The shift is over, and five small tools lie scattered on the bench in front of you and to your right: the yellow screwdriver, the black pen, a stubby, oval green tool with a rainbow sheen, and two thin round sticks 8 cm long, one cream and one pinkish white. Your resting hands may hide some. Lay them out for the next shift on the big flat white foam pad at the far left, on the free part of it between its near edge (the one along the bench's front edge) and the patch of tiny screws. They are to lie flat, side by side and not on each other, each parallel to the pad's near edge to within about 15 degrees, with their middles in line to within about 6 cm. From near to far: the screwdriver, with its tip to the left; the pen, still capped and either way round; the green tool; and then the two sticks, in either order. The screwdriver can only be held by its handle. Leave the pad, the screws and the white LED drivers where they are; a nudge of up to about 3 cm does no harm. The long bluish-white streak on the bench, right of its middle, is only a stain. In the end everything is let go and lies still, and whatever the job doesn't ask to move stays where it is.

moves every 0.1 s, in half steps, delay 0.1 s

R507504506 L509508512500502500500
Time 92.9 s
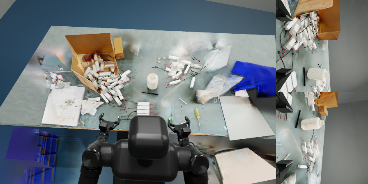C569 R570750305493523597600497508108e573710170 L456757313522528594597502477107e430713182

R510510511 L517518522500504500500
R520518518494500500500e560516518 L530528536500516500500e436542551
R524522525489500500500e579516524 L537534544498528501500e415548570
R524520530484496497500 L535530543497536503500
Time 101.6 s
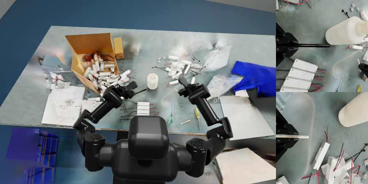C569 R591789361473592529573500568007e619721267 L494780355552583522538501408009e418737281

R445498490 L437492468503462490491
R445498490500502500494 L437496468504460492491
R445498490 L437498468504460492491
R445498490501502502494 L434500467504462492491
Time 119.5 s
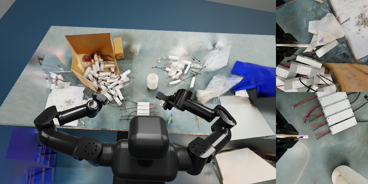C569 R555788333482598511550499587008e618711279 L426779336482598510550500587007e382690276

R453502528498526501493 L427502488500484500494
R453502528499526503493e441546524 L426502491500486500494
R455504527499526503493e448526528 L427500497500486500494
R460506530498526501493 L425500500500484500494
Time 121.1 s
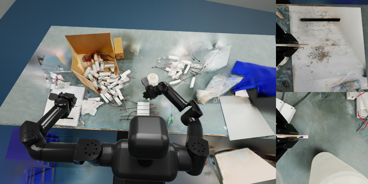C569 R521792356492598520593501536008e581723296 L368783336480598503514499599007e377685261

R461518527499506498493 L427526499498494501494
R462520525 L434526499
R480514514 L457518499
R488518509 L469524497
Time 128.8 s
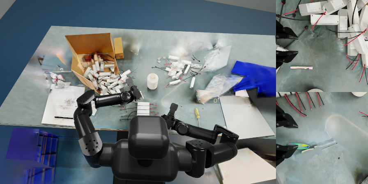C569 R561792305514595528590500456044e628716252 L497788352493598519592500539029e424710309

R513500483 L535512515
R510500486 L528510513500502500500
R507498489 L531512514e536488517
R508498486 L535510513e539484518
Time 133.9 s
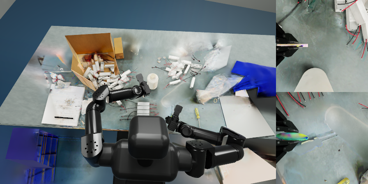C569 R568792303514595528590500456020e631710250 L512791361494598520595500533007e441708315

R484496514 L457482488
R484496519 L463480486500496500493
R479494523500498500490 L452474479
R472490527 L437472480500494500493
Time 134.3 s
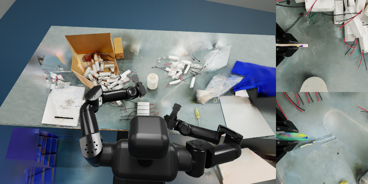C569 R564791307513595528590500456020e629713253 L501787358492598519594500535007e431705314

R472492529500496500490 L440474477500490500493
R471492530500494500490 L440474475500488500493e441472485
R471490532501494502490 L437478474499488498493e443470483
R472490529501494502490 L434480477502488499493
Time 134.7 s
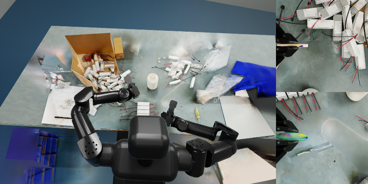C569 R558789312512595528591500460020e626716258 L488782354491598519590500543007e418702310

R472492529502492499490 L433486476500484500493
R471492530502492499490 L434490471500484500493
R471492530500492500490e483500540 L434492471500484500493
R471492532500492500490e484496542 L433496469498484501493
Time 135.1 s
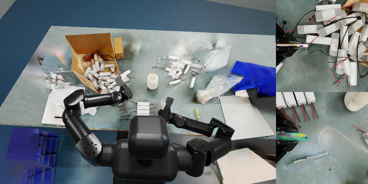C569 R553787317510595528594500465020e623718264 L475779349489598519585499553007e407699304

R471492532502490499490 L434500471498482501493
R470494528500490500490 L432502472498482501493e455480465
R470496528500492500490 L431504470498484501493e456480463
R471496530500492500490 L431502474500484500493
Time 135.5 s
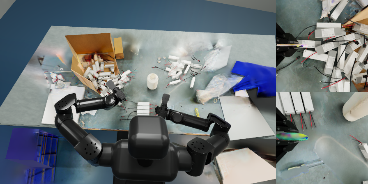C569 R547786323509595529596500471020e619717271 L461778344487598516578500563007e398696297

R471496530500492500490e480492539 L431502474500482500493
R471496530502492499490e481488541 L432504472500482500493
R471496530502492499490 L433504474500484500493
R470498528500492500490 L431504474498484501493
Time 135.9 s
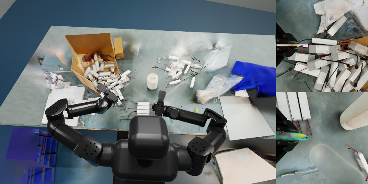C569 R541785328507595530597500476020e615717278 L447778339485598515570500572007e390693287

R471500530500492500490 L430504477500482500493
R471502530501492502490 L430504477499482498493
R470502528501490502490e477484536 L430504477497482499493
R470502528500490500490e476480539 L429502481498484501493
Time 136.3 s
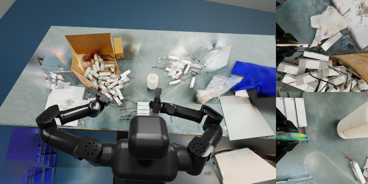C569 R535785334504595530598501483020e610716284 L432779336484598513560500580007e383690277

R471502530501492497490 L431502485500484500493
R471504530500492500490 L429502486500482500493
R470506528500492500490 L427502488500482500493
R472506529500492500490 L426502491500482500493
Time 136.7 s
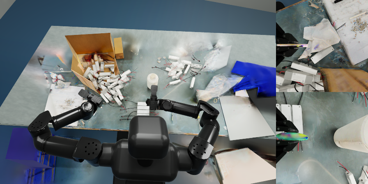C569 R530785339503595530599500488020e606714289 L420779333482598511552500586007e380688269

R469508526500490500490e471484532 L425500493500482500493
R472508527500492500490e471482532 L427500497500482500493
R472508529502492499490 L427500499501482502493
R472510527502492499490 L425500498501482502493
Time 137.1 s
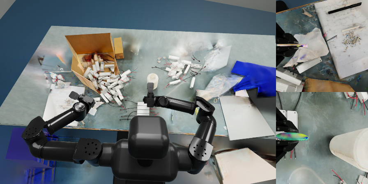C569 R524786345501595531600501494020e600712295 L405779332481598508541500591007e377685262

R472510527499492498490 L427500497500482500493
R472510527499492498490 L425502498502482499493
R472510527500492500490 L425504500502482499493
R472514527500492500490 L425506498500482500493
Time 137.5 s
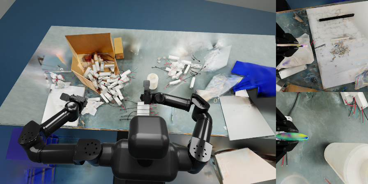C569 R518788350500595531600500500020e593711299 L391779331480598506529500596007e376683257

R472514527500492500490 L425508500501484502493
R472512527500494500490 L425512498501484502493
R474512527500496500490 L426516495500486500493
R474514527502496499490 L427518493500488500493
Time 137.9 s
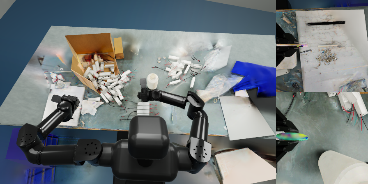C569 R512790356498595530600501505020e585711302 L375781331480598504518499598007e376683255

R473518525 L427520493498488501493
R473520525500498500490 L427522493498490501493
R477524524 L428526495498494501493
R482526520 L433526493
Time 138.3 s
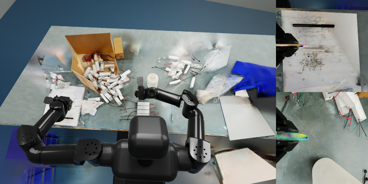C569 R507794361497595531600501506020e578711304 L360785331480598503512499599007e376684256

R489520510 L457518493
R495518504 L470524494500498500493
R499520503 L475530496
R498522501 L476532492
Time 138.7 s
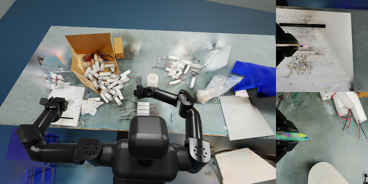C569 R505797363497595531600501506020e574712305 L353789330480598503511499599007e377685259

R497518499 L481526494
R497512499 L490516495
R499510498 L494516496
R499510498 L499518498
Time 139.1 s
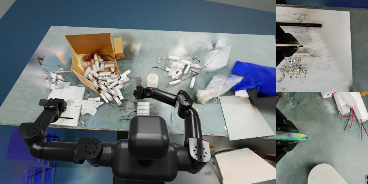C569 R505799363497595531600501506020e572712305 L350793330480598503511499599007e377686261

R499510498 L501520497
R500510500 L500518496
R500510500 L500518496
R500510500 L499520496
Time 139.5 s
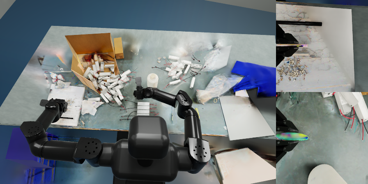C569 R505801363497595531600501506020e572713304 L350796330480598503511499599007e378687263

R499508498 L499514496
R499506498e496510495 L499506496
R499504498e498510494 L501504497
L501504497
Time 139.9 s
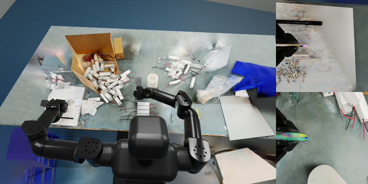C569 R505801363497595531600501506020e572714304 L350797330480598503511499599007e378688264

hold
hold
hold
hold
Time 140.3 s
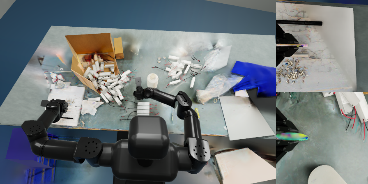C569 R505802363497595531600501506020e572714304 L350797330480598503511500599007e378688264

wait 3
R500500500500498500516 L500500500500498500514
R500500500500498500516 L500498500500498500507
R500496500500500500514 L500496500
R500494500 L498494501
R498478501 L498476501
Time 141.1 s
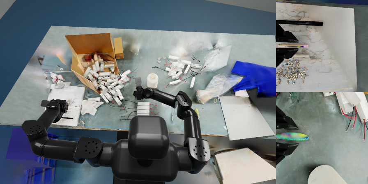C569 R505801363498595531600500507034e572714304 L350797329480598502510500599014e378687263

R499462503 L501460502
R511456500500494500500 L525454506503502501500
R525460493500488500500 L550456509
R530466493500488500500 L559460510
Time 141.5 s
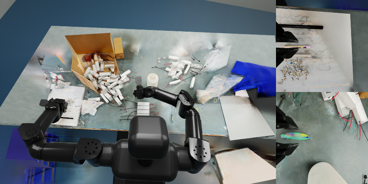C569 R507794362497595530599500511034e576711304 L355790329479598502511501599014e377685259

R533478492501482502500 L564470511501506497500
R534488489501476502500 L569480509502510499500
R543494490501474497500 L573484507502510499500
R541496489501474497500e540490492 L572486505500512500500
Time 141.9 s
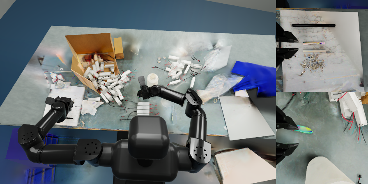C569 R513792360492595530597501523034e584708304 L366786330479598503515500599014e376684257

R541498489500472500500e539490490 L573488507500516500500
R538498488499474503500 L573488507502518499500
R548496486500470500500 L573490507502520499500
R558498483502464499500 L572492505499520498500
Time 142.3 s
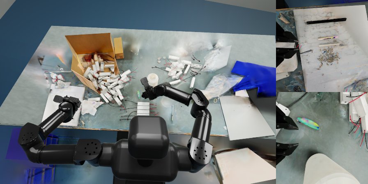C569 R522792357485595527589501545034e593704302 L382784331479598506528500596014e376684257

R564498483501462497500 L574494505499522498500
R563498481499460498500 L572494505500522500500
R561498482499460498500 L573496503500522500500
R564498483501462497500 L573498503500522500500
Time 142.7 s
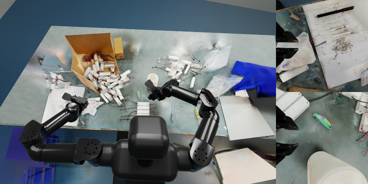C569 R534792354478595522573501569034e602698299 L397783332481598509543500590014e377685260

R561498482500462500500e546480475 L573500503500522500505
R563498479500462500500e547482472 L573500503500522500505
R563500479499462498500 L573500503499522498507
R560500478499460498500 L572500505499522498500
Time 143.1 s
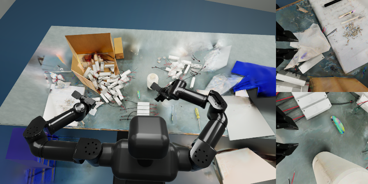C569 R546792350473595515550501586034e611693294 L412783333483598512557500582019e378687265

R563500479502462499500 L571500508500522500505
R564500478502462499500 L573502507498522501500
R564500478499462498500 L572502510498522501505e516530531
R563500479499462498500 L571500512500522500500e517534530
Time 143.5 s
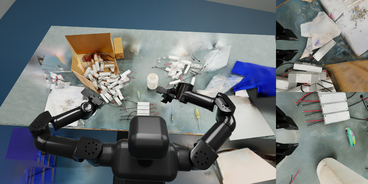C569 R558791346469595507523500597034e618689289 L426783335484598515569501572024e381690272

R563500481499462498505 L573502512499522498506
R568502481499462498505e528500466 L572500516500522500500
R566502482500464500500e526504467 L570498521502522499505
R565504480500464500500 L568496524502522499500
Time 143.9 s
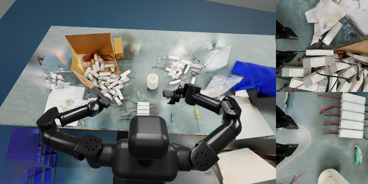C569 R568791343469595500498500600039e623687284 L439783337487598516579500562030e385695278

R565502480499462498500 L567496524500522500505
R566500482499464498500 L567496526500522500500
R567500484500464500500 L565498527501522502505
R566502482500462500500 L565498527503522501500
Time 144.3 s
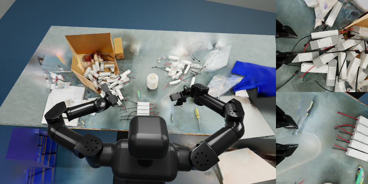C569 R582791338470595490466499594039e626687281 L455783341490598518589500546035e392699288

R568504481499464498500 L567498526502522499505
R565504480499464498500 L565500527500520500500
R564502483499462498505e493520505 L565504527500520500505
R564502483499462498505e490522508 L567506524500522500500
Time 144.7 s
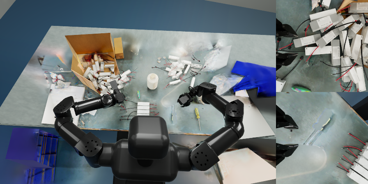C569 R595791334475595482441500581040e625689281 L469784346494598520595500532040e400702297

R560502484500464500500 L567508524501522502500
R560502484500462500500 L565508527501520502500
R561502486500462500500 L565512527500518500500
R561502486500464500500 L563514526502516499500
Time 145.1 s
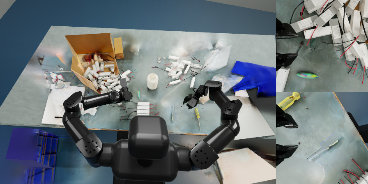C569 R607792330480595475420499560044e620693286 L483786350496598520599500517042e411704305

R561502486499464498500 L562516524500512500500
R557500487499464498500 L560516523500510500500
R532498495502478499500 L539510518
R525498497502484499500 L529508515501504502500
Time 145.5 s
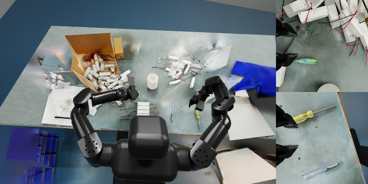C569 R617792327487595471408500540044e613696292 L495789354499598521600500509042e421706310

R531500493501480502500 L529510515
R526496497500480500500 L535508513
R519496499500484500500 L525508510500502500500
R513498500500492500500 L515504505
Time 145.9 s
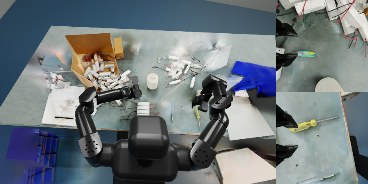C569 R623792325490595470404499528044e611695295 L501791356498598521600500507042e427707312

R512498498500494500500 L508504505
R514498497500494500500 L511504507
R516500496499494498500 L515504505
R514500497500494500500e503482503 L513504506
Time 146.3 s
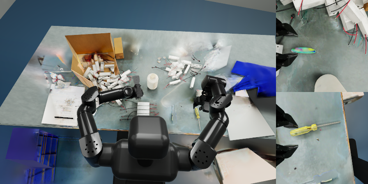C569 R626792325492595469403500525044e610694295 L503791357498598521600500507042e430707313

R512500498502494499500e503480503 L512504504
R523498492499492496500 L512506504
R515498494 L508504504
R504500500
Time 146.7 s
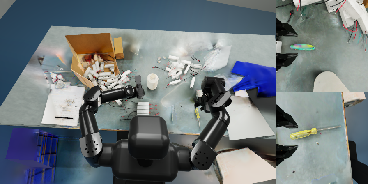C569 R628792324493595469402499521044e611692296 L505792358498598521600500507042e432708314

hold
hold
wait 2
R501506491502486499500 L502510510500504500500
R502512482502474499500 L503520520500508500500
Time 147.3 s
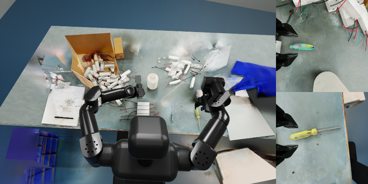C569 R629793324495595469401500517044e611691295 L506793358499598521600500506042e434708314

R499516481501466502500 L501532525500508500500
R500520487500462500500 L499538522500506500500
R497530491500476500500 L498536511
R497536492501490502500 L497530503
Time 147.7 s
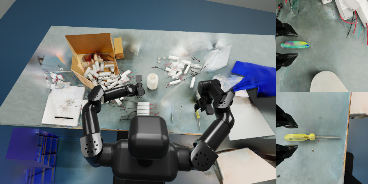C569 R629797321502595470400500495044e615689293 L506800362500598521600499501042e438709314

R500532494 L498518501
R500522496 L498510501
R499512498499500498460 L500504500500500500460
R499504498499500498460 L499502498500500500460
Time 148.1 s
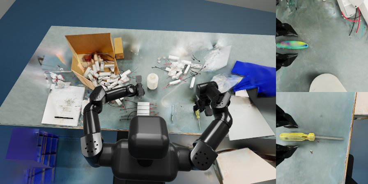C569 R629801320502595470400500494032e614691293 L506802363500598520600500501031e439710314

R500500500500500500468 L499500498500500500469
R500500500500500500480 L500500500500500500481
R500500500500502500480 L498500501501500502481
R500500500500502500480 L498500501501500502481
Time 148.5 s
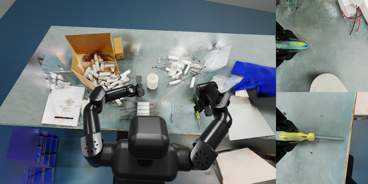C569 R629801320502595470400500494021e614692293 L506802362500598520600499501020e439710314

R498488501 L498488501
R498476501 L500476500
R499452503 L501452502
R499436503 L502434506e475488501
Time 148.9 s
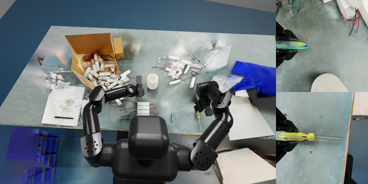C569 R629797320503595469400501494021e615689292 L506798361499598520600501501020e438709314

R498456505 L505452507e482494498
R498484505e501482502 L507482502
Re496492506
hold
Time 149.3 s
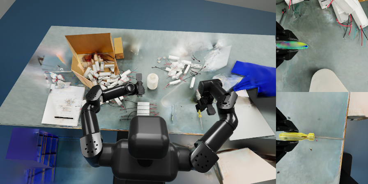C569 R629791320502595470400501495021e617684291 L506792362500598521600500501020e436708314

hold
hold
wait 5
R485500506 L485492495
R470500511500504500490 L471486490
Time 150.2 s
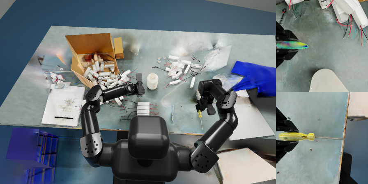C569 R628791320502595470400500495021e616684292 L505792362500598520600500501020e433707314

R454498515500516500490 L452480486502496499490
R447498517500526500490 L444474482
R447498519500534500490 L440472477499494498490
R449500519500536500490 L440470477499490498490
